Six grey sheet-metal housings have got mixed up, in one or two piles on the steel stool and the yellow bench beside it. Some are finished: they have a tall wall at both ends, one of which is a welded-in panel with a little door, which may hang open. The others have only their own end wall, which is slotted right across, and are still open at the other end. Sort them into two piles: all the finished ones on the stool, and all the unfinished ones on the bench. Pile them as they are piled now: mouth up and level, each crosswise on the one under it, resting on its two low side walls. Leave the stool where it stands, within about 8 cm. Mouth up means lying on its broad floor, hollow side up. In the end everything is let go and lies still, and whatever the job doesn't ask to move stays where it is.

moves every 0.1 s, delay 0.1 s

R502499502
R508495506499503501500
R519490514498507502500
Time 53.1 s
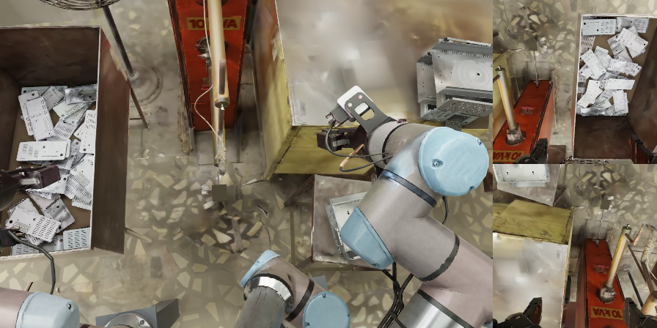C572 R562656322493586550402503482087 L410658295492588548401499485088

R532483524496512503500
R547478534495517504500
R562475545493522505500
R577474555492526506500
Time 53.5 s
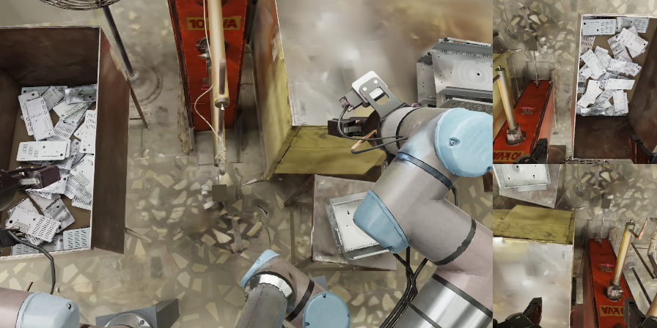C572 R570652328496588548400500492087 L410658295492588548401499485088

R592476565492531507500
R606480574491535508500
R585487559493528506500
R595493564493530506500
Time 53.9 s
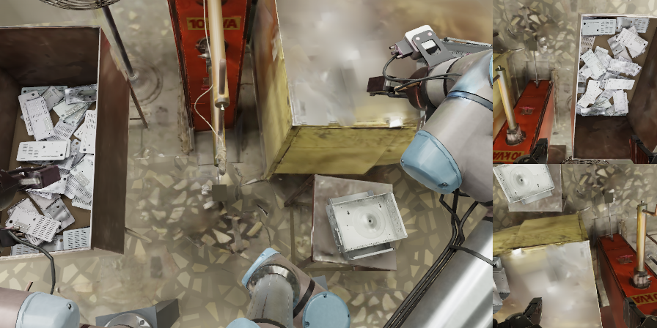C572 R592646344502591542402494518087 L410658295492588548401499485088

R605502569493533506500
R585504555494527504500
R600513563494531504500
R612524568493534504500
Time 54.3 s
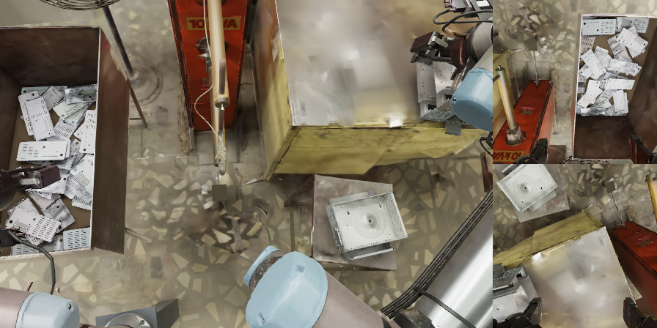C572 R614646358508593536409492541087 L410658295492588548401499485088

R592522555495528503500
R606533560494532504500
R616546562494536503500
R594540549495529503500
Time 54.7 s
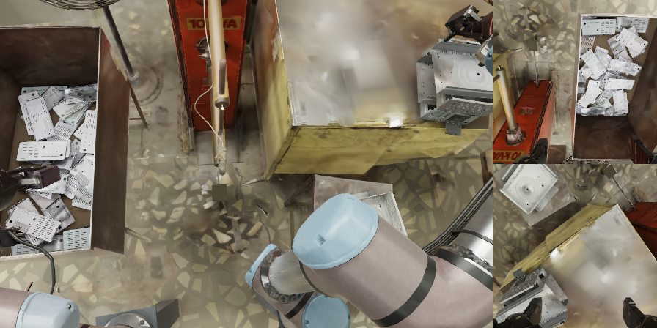C572 R639653373513595528423492564087 L410658295492588548401499485088

R605554551495533502500
R611567550495535502500
R589557539496528501500
R596569538496531500500
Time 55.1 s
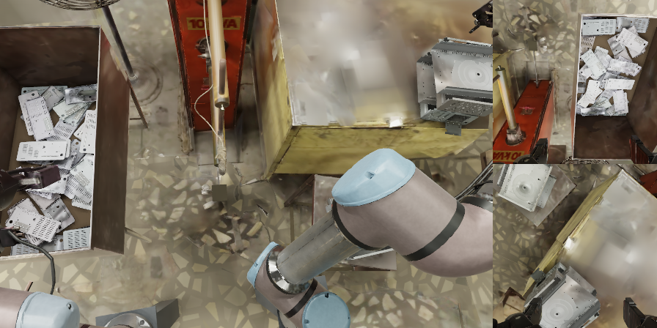C572 R664666386518596519444494582087 L410658295492588548401499485088

R598580535497533500500
R577566527497526500500
R581576525497528499500
R580583521497529499500
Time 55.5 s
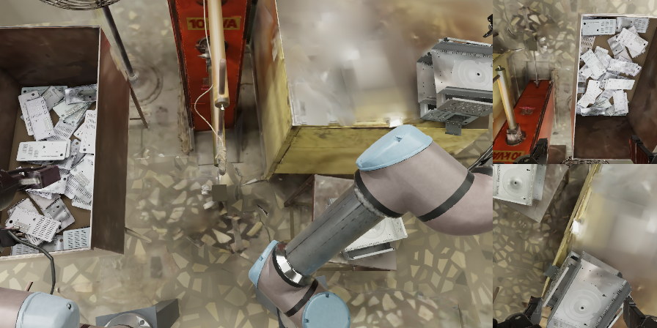C572 R685682394522597512465496594087 L410658295492588548401499485088

R582592518497530498500
R579595513498530498500
R571592509498528497500
R559582505498524497500
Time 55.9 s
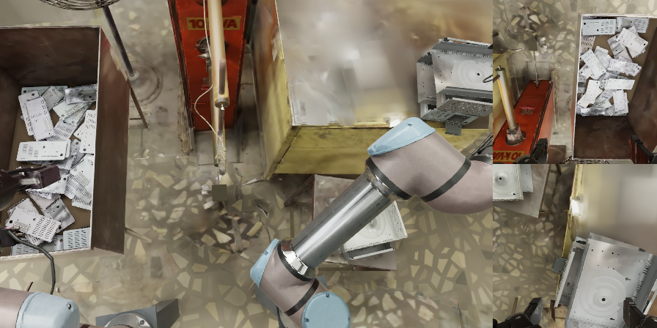C572 R704704398525597504489499599087 L410658295492588548401499485088

R547568502499520497500
R533550500499514498500
R521532499499509499500
R512518499500505499500
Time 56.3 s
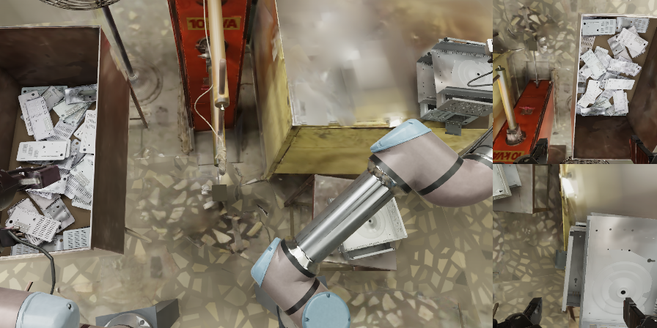C572 R714719399527596499504500600087 L410658295492588548401499485088

R507509499500503500500
R504505499
R503502500
R502501500
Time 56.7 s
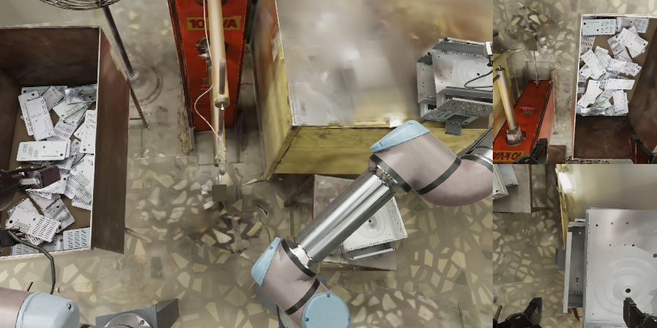C572 R716721399527596498506500600087 L410658295492588548401499485088

hold
hold
hold
hold
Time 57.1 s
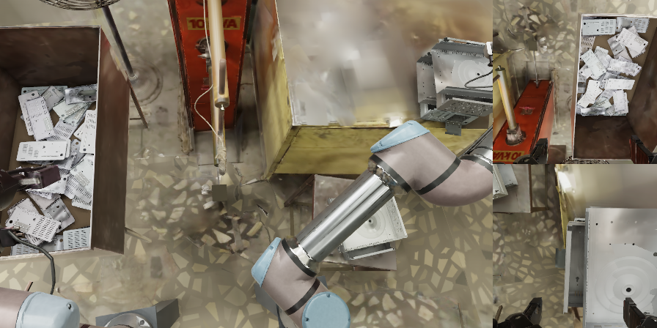C572 R716721399527596498507500600087 L410658295492588548401499485088

hold
R501505501500500500460
R504511503500500500460
R506516504500499500460
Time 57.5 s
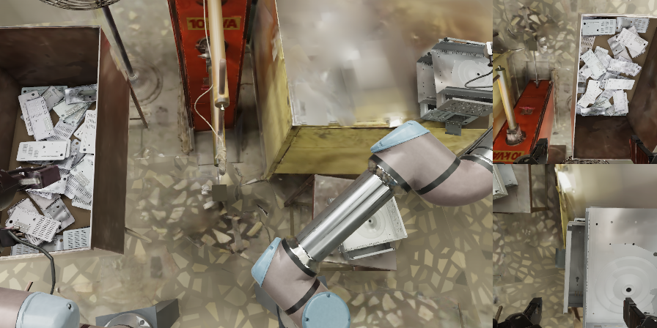C572 R716723399527596498507500600084 L410658295492588548401499485088

R508519506
R509521506500499499460
R508518506500499499475
R506519504500500499490
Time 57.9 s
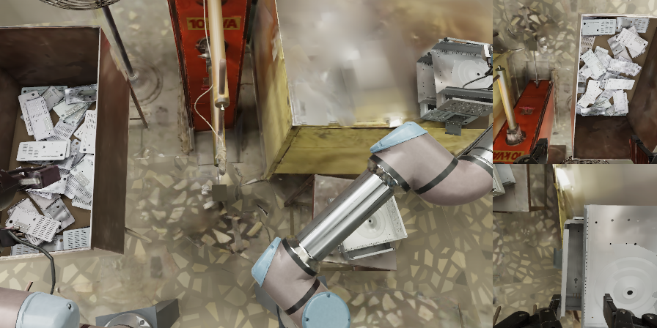C572 R718727400527596498506500600047 L410658295492588548401499485088

R504519503500500500492
R502520501500500500495
R501521500
R501521500
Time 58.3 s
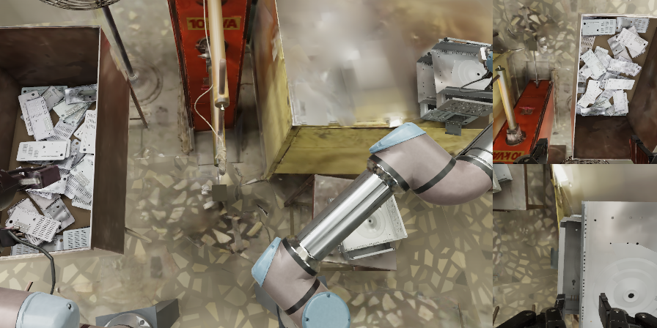C572 R719732401527596498506500600039 L410658295492588548401499485088

R500518500
R500513500
R500511500
R500510500
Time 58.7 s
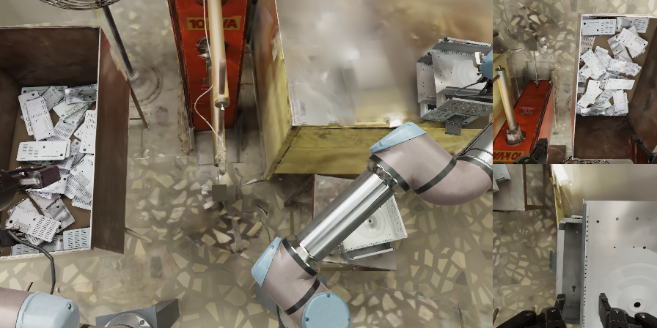C572 R719737400527596498506501600039 L410658295492588548401499485088

R500509500
R500508501
R500507501
R500506501
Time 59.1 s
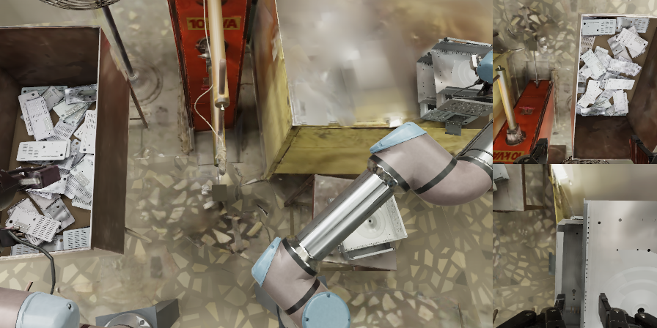C572 R719739400527596498506501600039 L410658295492588548401499485088

R500506500
R500506500
R500505500
R500503500
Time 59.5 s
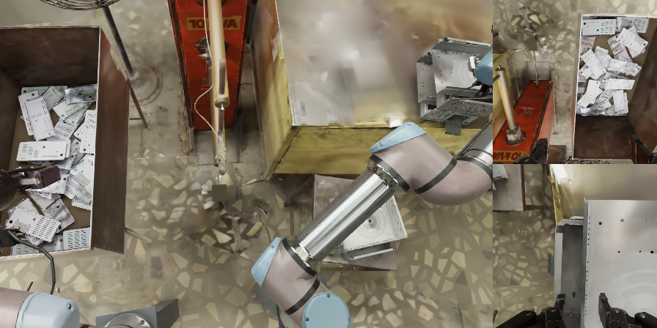C572 R719742400527596498506501600039 L410658295492588548401499485088

R500502501
R500502501
R500502501
R500502500
